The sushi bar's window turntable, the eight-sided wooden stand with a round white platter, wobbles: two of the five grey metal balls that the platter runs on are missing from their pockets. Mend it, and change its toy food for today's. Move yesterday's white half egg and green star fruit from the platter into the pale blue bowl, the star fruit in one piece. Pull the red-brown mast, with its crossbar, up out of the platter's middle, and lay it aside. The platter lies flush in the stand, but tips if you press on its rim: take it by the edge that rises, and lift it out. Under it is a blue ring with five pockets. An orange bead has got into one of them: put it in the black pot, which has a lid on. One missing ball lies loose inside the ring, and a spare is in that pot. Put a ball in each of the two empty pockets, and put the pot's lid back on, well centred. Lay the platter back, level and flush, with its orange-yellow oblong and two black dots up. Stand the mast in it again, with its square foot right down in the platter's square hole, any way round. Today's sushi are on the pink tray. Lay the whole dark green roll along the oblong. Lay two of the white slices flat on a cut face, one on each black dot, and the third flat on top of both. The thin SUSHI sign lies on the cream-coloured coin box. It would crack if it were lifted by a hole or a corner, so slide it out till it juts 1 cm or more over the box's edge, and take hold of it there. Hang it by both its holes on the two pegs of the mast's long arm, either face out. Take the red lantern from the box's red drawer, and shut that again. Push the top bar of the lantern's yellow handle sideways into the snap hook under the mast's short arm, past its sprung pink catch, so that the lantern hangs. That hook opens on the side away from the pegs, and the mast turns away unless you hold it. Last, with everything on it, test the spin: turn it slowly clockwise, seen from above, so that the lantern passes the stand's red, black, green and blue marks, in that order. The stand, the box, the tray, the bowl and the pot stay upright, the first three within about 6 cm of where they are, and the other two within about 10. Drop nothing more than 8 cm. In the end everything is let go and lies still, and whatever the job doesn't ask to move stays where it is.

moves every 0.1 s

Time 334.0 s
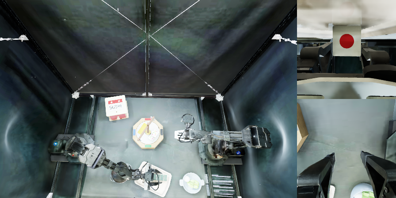C564 R561776314503598518600499491046 L525802255593537492508501600042

L502502500500499500484
L502503500500499501484
L503502499500500500484
L502503500500500500484
L502503500500500500492
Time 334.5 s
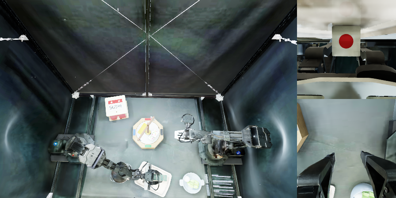C564 R561776314503598518600499491046 L525802255593537493507501600035

L502504500500500500492
L502502500500499500492
L502503500
L502502500
L503502500
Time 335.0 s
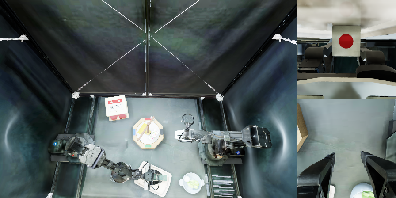C564 R561776314503598518600499491046 L525802256593537493507501600035

L502503500
L503502500
L502503499
L502503500
L502503499
L502503500
L502503501
L501504500
L502503500
L502503500
L502502500
L501502500
L501502499
L502502500
L501503500
L502483501
L503465502
L494459511500497499490
L484464520499494499490
L482479521499494500490
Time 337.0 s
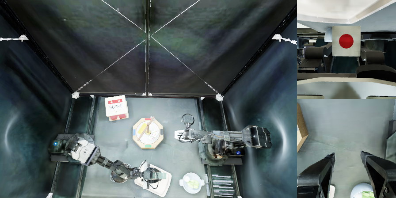C564 R561776314503598518600499491046 L522791259593537497504500600035

L479486524500493501490
L474490526500492501490
L471490529500491501490
L479493522500493501490
L479493522500493501490
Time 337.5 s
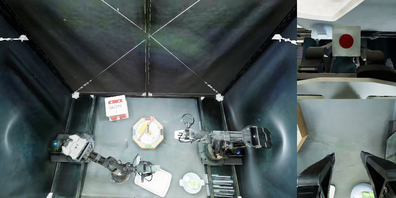C564 R561776314503598517600499491046 L512787269592539507492500600035

L475494525500492500490
L471493529500491500490
L479495522501493500490
L481496524501492501490
L479497529501490501490
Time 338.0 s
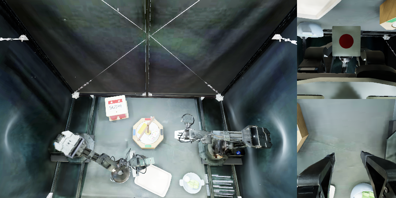C564 R561776314503598517600499491046 L503784280591538518480500598035

L477496536501488501490
L483499529501490501490
L484500533501489501490
L483500538501487501490
L483501537501487501490
